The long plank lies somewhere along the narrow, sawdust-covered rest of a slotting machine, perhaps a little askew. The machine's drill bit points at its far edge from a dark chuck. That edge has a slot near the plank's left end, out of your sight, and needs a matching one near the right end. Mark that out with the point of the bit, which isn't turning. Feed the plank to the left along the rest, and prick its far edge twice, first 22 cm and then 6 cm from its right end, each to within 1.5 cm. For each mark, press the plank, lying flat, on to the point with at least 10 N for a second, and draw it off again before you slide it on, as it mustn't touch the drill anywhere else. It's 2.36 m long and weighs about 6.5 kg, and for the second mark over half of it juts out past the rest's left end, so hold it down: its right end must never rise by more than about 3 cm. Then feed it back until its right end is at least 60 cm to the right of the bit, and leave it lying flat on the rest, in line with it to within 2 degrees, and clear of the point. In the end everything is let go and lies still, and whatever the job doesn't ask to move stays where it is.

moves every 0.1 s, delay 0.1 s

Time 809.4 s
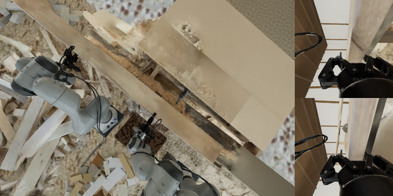C582 R519763256559503581499600497076e517650175 L347762398533502594501600497076e366654299

R492485508503499498500 L491487507
R492484508503500498500 L491487507
R492485508504500498500 L491487507
R492485508504500499500 L491488506
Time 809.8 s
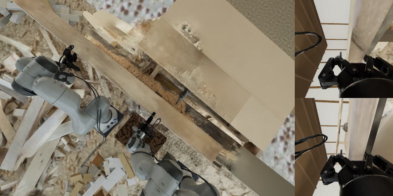C582 R518763257559503581499600497076e516650176 L345762399533502594501600497076e366655299

R492485508503499499500 L491488506
R492485508503499499500 L491487507
R492484508503499498500 L490487507
R492484509503500498500 L490487507
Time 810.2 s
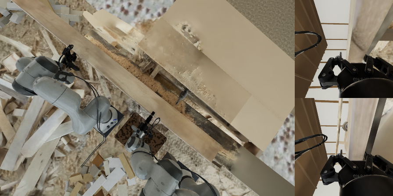C582 R516763259559503581499600497076e516651176 L344762401533502594501600497076e365656300

R492485508503500498500 L490488507
R492485508503500498500 L491488507
R495488505504500499500 L494491504
R498490502504499499500 L497493501
